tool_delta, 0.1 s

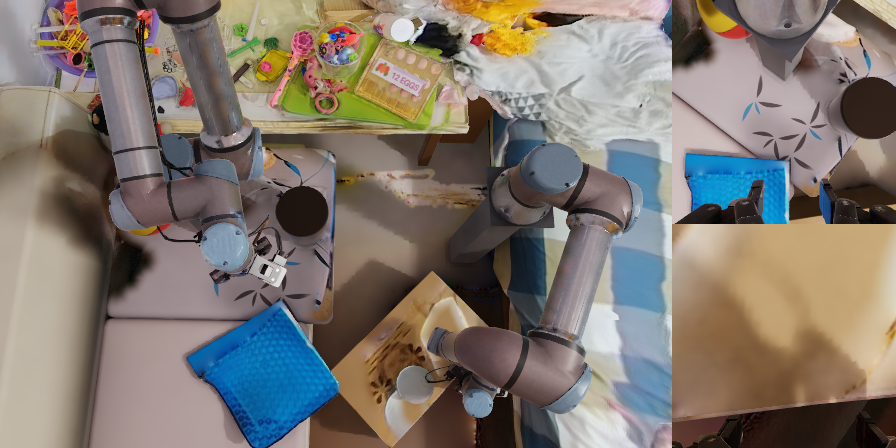R 442 1802 1, 21 93 30, 66 -36 66, 88. L -200 1182 223, -4 100 8, 82 -1 58, 48. Camera 2004, 0 97 26, 100 0 0

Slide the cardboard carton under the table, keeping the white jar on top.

R504492516500500500500 L500500500500500500501
